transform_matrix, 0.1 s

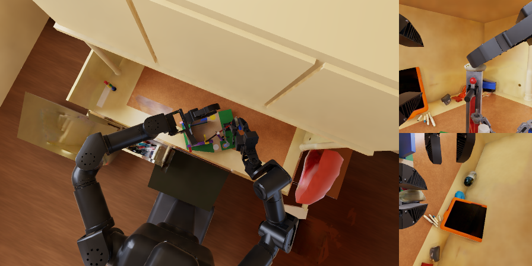R 626 -59 232, 72 47 -51, 54 -84 0, 22. L 652 49 221, 69 -71 -14, -9 11 -99, 70. Camera 413 46 1126, 11 4 -99, 38 -93 0
right matrix: 0.428 0.541 0.724 0.626 0.271 -0.841 0.469 -0.059 0.862 -0.005 -0.507 0.232; gripper: 0.022
left matrix: -0.719 -0.091 0.689 0.652 -0.694 0.111 -0.711 0.049 -0.012 -0.990 -0.144 0.221; gripper: 0.070

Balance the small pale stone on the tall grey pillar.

right matrix: 0.427 0.541 0.724 0.625 0.270 -0.841 0.469 -0.058 0.863 -0.005 -0.505 0.230; gripper: 0.000
left matrix: -0.720 -0.091 0.688 0.652 -0.694 0.111 -0.711 0.048 -0.012 -0.990 -0.143 0.221
